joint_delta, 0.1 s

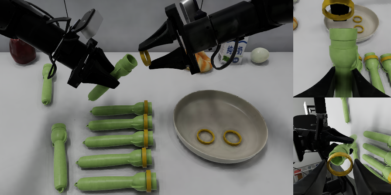R joints 15 123 -87 72 66 -22, 404 -21 176, 1 90 -44, -4 -44 -90, 38. L joints -12 124 -87 -60 64 114, 400 56 119, -5 -79 -61, -100 5 2, 19. Camera 10 -10 429, 73 -1 -68, 0 -100 1

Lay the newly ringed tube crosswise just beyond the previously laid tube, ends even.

R501503499504506497486 L500500500500500500487
